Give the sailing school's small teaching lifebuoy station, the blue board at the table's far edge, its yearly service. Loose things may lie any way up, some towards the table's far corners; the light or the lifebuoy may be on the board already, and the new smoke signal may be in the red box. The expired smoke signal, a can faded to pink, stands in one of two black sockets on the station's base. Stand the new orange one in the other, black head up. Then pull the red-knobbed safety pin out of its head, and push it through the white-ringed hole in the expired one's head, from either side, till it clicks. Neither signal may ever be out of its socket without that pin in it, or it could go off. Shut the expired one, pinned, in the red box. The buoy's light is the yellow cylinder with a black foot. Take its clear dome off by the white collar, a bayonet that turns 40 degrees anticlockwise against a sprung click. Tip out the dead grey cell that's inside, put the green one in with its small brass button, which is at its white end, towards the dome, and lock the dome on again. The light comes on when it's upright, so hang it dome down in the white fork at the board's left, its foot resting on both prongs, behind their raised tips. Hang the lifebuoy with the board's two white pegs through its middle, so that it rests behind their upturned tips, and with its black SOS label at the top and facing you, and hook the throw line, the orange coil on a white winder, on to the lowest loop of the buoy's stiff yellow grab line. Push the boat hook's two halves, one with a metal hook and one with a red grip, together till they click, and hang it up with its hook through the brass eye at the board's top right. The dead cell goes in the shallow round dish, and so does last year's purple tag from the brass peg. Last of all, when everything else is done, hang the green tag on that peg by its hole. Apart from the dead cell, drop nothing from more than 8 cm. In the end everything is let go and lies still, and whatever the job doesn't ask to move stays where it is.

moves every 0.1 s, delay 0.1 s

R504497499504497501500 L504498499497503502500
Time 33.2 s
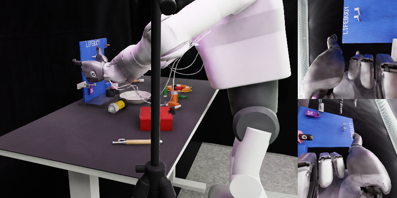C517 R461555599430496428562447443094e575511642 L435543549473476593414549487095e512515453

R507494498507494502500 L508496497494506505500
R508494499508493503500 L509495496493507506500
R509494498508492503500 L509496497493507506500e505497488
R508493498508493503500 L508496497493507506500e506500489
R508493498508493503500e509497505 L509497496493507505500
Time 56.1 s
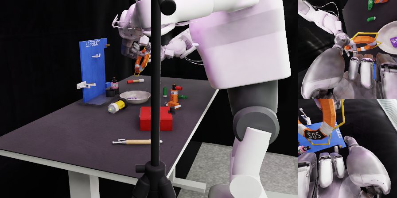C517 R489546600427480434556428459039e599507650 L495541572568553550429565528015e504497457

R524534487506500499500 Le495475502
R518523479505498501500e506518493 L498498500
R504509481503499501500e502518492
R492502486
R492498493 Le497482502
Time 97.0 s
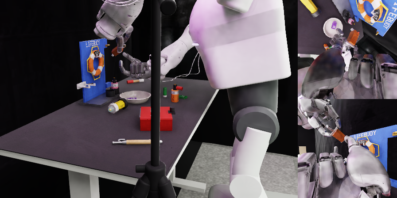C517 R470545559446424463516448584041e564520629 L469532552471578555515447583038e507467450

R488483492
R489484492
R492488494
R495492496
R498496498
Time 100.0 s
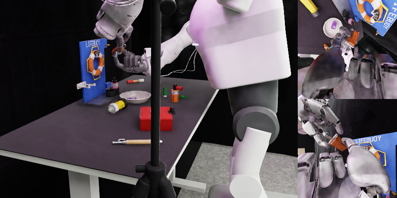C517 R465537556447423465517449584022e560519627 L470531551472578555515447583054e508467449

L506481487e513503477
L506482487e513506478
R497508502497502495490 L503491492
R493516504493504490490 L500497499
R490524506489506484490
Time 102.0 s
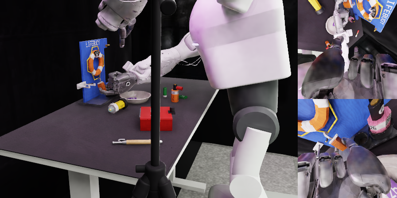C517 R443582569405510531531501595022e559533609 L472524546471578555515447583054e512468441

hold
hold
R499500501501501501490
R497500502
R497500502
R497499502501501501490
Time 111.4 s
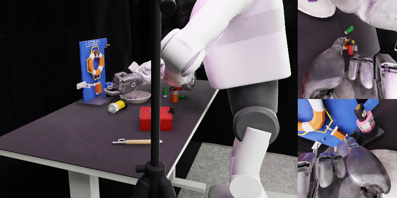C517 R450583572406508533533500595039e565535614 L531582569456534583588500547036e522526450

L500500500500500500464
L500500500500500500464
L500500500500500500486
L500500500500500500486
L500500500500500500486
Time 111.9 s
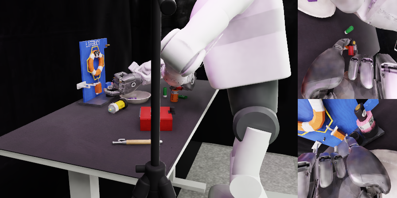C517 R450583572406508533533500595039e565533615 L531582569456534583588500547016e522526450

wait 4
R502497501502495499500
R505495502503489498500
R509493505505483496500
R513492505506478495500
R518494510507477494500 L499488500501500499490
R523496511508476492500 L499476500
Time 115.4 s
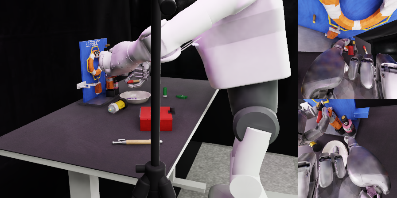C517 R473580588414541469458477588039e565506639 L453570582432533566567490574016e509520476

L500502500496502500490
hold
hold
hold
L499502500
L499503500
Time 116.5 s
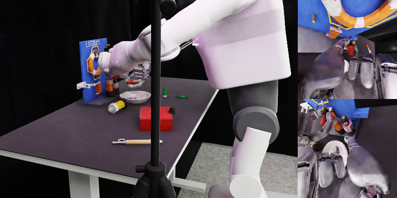C517 R473580588414541469458477588039e565506639 L452572582433534566568493573016e508520478

L501504500
L500504500
L500504500
L501503500
L500503500e497495502
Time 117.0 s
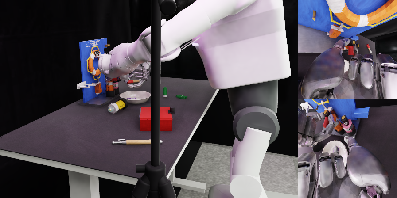C517 R473580588414541469458477588039e565506639 L452574582433534566568493573016e509520479

L500504500e497495503
L500503501
L500503501
L500503500
L500503500
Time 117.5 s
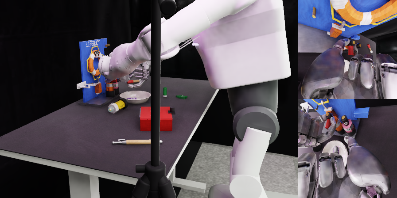C517 R473580588414541469458477588039e565506639 L452576582433534566568493573016e508519480

L500503500
L501504500
L501504500
L500504500
L500504500
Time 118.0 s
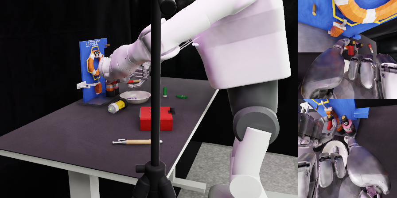C517 R473580588414541469458477588039e565506639 L452578582433534566568493573016e508520481

L501503500
hold
hold
hold
hold
R500500500500500500490 L500500500500500500519
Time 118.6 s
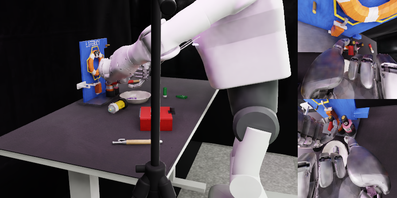C517 R473580588414541469458477588039e565506639 L452579582433534566568493573016e509520482

R500500500500500500490 L500500500500500500519
L500500500500500500514
hold
hold
hold
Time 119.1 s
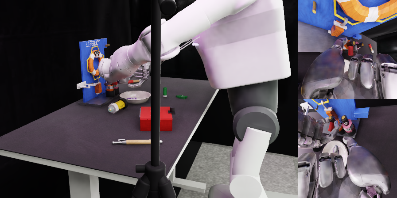C517 R473580588414541469458477588031e565505639 L452579582433534566568493573030e509520479

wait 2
R500499500
L507497493
L513493487
Re495492500 L513493483
Re494491500 L513493483
L508489492500502506500
L504484502501505512500
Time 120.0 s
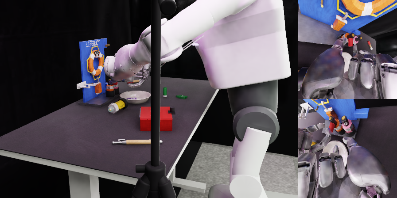C517 R473580588414540469458477588031e564504639 L459574576433532567569496572030e509519469

L504469511503507517500
L505457517504508520500
L510449521505509522500
Re495493499 L515446522506510523500
R499500494499507503500e500497501 L521446521507511523500
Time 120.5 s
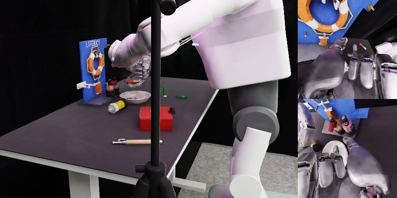C517 R474580588414541469458477588031e565504639 L464551586439500579578519560030e507513467

R496500489498513506500 L525448520507511523500
R498501486498520508500 L530449517507512523500
R498499482499526510500 L533450515508513524500
R501498482499528509500 L533452513508512524500
R503496480498529508500e505530488 L533453512508512523500
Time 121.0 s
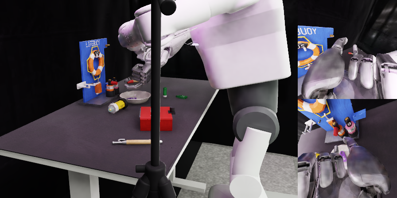C517 R471578579403524506500476597031e567510638 L481523595467465588575547547030e503506467

R504497484499525506500e503531485 L528459509507510519500
R506498489499521505500 L524465508506508516500
R497500496500512503500 L518475506505506512500
R489504501500504501500 L514482504503504508500
R493503502e500506495 L507491502501502504500
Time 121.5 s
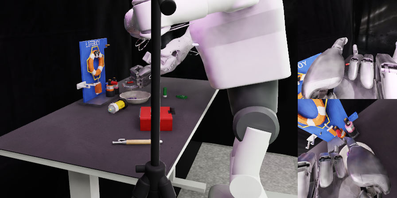C517 R469577576408516537533479592031e567520632 L493507599491450586566562542030e501500468

Re502504498 L501498501
R502503499
hold
hold
hold
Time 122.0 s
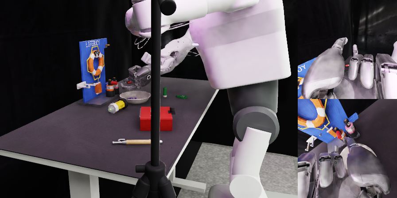C517 R469577575409517537533479592031e568522631 L493506599492450586566563542030e501499468

hold
hold
hold
R491503504
R482505507501499501500
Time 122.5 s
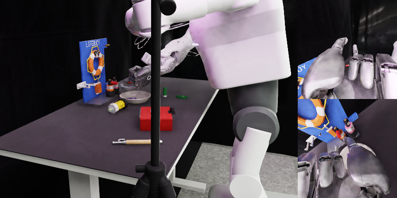C517 R468578576409517537533479592031e567522630 L493506599492450586565563542030e501499468

R481504507
R482504507
R486502505e499507493
R490501502e501508494
R496503501
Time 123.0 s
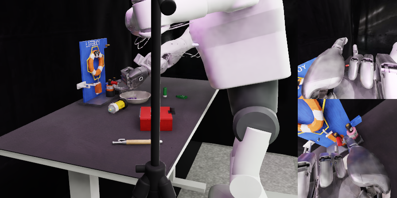C517 R459580580408516536533479592031e564523627 L493506599492450586565563542030e501499468

hold
hold
hold
R501500500501500500470
R500500500501500500470
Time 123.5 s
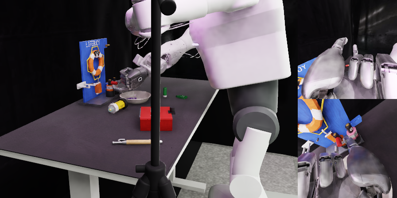C517 R459580580408515536533478592012e564524627 L493506599492450586565563542030e501499468

R500500500500500500491
R500500500500500500491
R500500500500500500491
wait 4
R502500499
R503500499
R503501500
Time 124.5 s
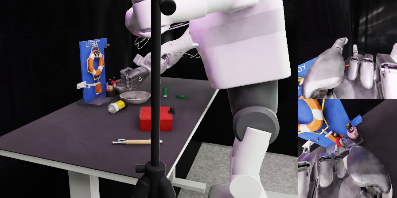C517 R459580579408515536533479592012e565524627 L493506599492450586565563542030e501499468

R504501499
R504500499
R503500499
R503500499e505505500
R503500499e506506500
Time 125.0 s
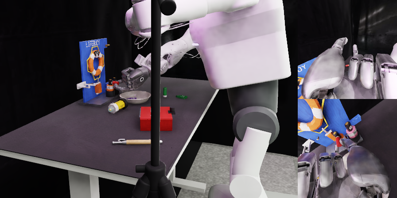C517 R461580579408515536533478592012e566524627 L493506599492450586565563542030e501499468

R504501499
R503501499
R503501500
R504500499
R504500499
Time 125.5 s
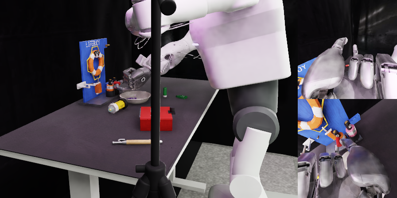C517 R463580578408515536533479592012e567525628 L493506599492450586565563542030e501499468

R503501500
R503501500
R503500499
R504500499
R504500499
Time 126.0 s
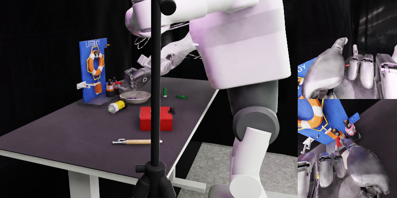C517 R465580577408515536533479592012e568525628 L493506599492450586565563542030e501499468

R503501499
R503501500
R502500500
hold
hold
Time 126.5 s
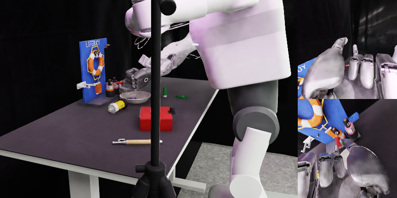C517 R466580577408515536533479592012e570524630 L493506599492450586565563542030e501499468

hold
R505501503500496500491 L495506497498499507500
R509501504500491499491 L490513495496498514500
R508501516501486497491 L485519494494497521500
R507501526502482496491 L483523493492497526500
R508500532502480495491 L481525491492497528500
R509498532501479495491 L480525491491497529500
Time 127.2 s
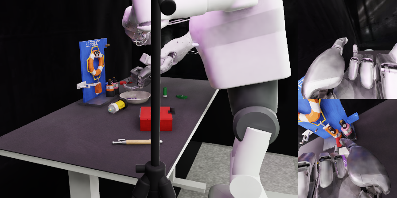C517 R471581586403521508503476597012e574518637 L485517595507461592531588535030e500495467

R508497532501483495491 L480525490491497530500
R506498530502487495491 L479525490491497530500
R500499516502492497491 L479526489492497530500
R494499504501496498491 L479526488492498530500
R496499499 L478527487491499530500
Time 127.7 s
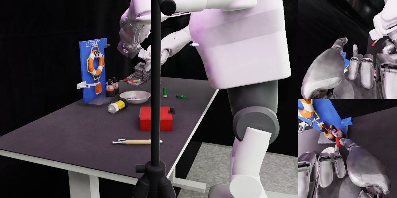C517 R472580597405528488480474594012e575510642 L474532589518485597474595519030e500491467

L479528487492499529500
L479530485492499530500
L480531484492500530500
L481533484491501529500
L482535484490501529500
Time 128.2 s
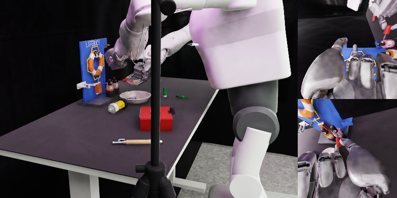C517 R472580597405528487480474594012e574510642 L462548581519513597426567505030e499491469

L484535483490501529500
L487535483489502528500
L490534485488504527500
L493532487487505526500e501513510
L497527491488504522500e501510508
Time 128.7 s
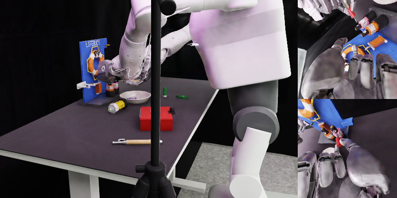C517 R472580597405528487480474594012e574510642 L455566572509542590402518501030e499495475

L500523493489504517500
L502515496491504512500
L502510498493503508500
L501505499496501504500
hold
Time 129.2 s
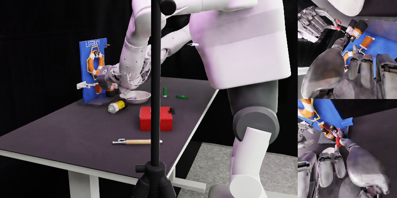C517 R472580597405528487480474594012e574510642 L456574570504557582400499505030e499497479

hold
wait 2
R499500499498498504491
R497500499497495507491
R498501499498496506491
R498501499498497506491
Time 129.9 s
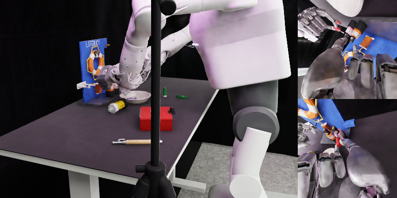C517 R471580597404521482477475594012e574511641 L456574570503557582400499505030e499497479

R499501500498498503491
hold
hold
hold
R499500500
R497500500
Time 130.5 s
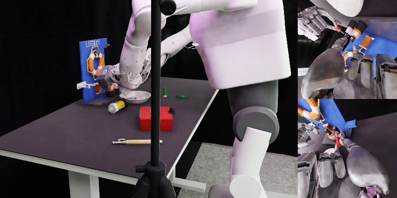C517 R471580597404518480476476594012e573512641 L456574570503557582400499505030e499497479

R496500499
R497500499
R497500499
R496500500
R496499500
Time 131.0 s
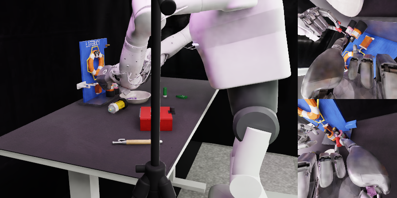C517 R469581597404518480476476594011e572512640 L456574570503557582400499505030e499497479

R497499499
R497500499
R497500500e501506497
R497500499e501506497
R498501500
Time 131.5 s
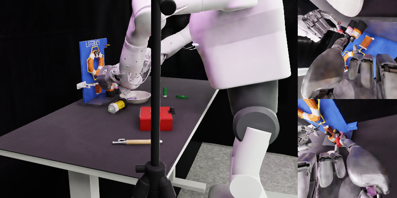C517 R467580596404518480476476594011e571513639 L456574570503557582400499505030e499497479

R497500500
R496500499
R496500499
R498501500
R498501500
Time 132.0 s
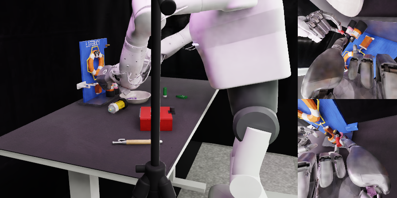C517 R466580596404518480476476594011e570514638 L456574570503557582400499505030e499497479

R497500500
R496500499
R497500499
R498500499e501506497
R497500500e500506497
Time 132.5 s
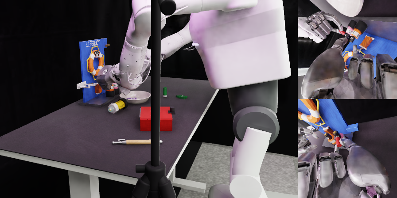C517 R464580596404518480476476594011e569514637 L456574570503557582400499505030e499497479

R497501500
R497501499
R500500500
R500500500
hold
